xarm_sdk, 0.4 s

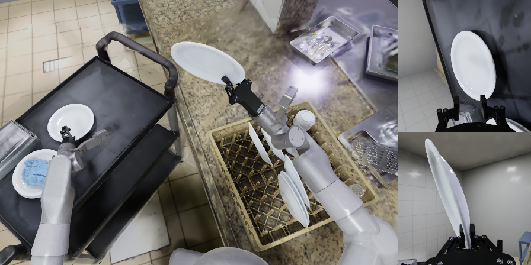R 579 83 492, 33 80 49, 92 -39 1, 7. L 457 662 158, 65 52 -56, -43 -35 -83, 33. Camera 92 61 1041, 48 10 -87, 21 -98 0
right.set_servo_cartesian([578.7, 83.2, 492.3, 1.1, -60.4, -113.7])
right.set_gripper_position(83)
left.set_servo_cartesian([456.5, 662.1, 157.7, -123.8, -0.3, -51.0])
left.set_gripper_position(398)

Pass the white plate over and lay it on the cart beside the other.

right.set_servo_cartesian([620.3, 114.9, 413.4, -69.4, -38.8, -52.9])
right.set_gripper_position(0)
left.set_servo_cartesian([456.6, 662.1, 157.8, -123.8, -0.3, -51.1])
left.set_gripper_position(405)
